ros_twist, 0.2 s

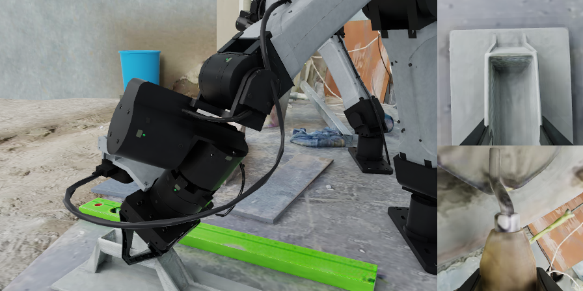R 219 -633 234, -48 -66 -57, 44 -75 50, 33. L 402 394 60, 57 -20 -80, -32 -95 1, 30. Camera 247 797 305, 14 -95 -27, -99 -14 0

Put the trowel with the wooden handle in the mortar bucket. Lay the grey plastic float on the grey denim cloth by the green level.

right_twist: {linear: {x: 0.008, y: -0.004, z: -0.046}, angular: {x: 0.05, y: 0.09, z: -0.01}}
right_gripper: {position: 0.000}
left_twist: {linear: {x: 0.000, y: 0.010, z: -0.021}, angular: {x: 0.03, y: -0.05, z: 0.02}}
left_gripper: {position: 0.000}
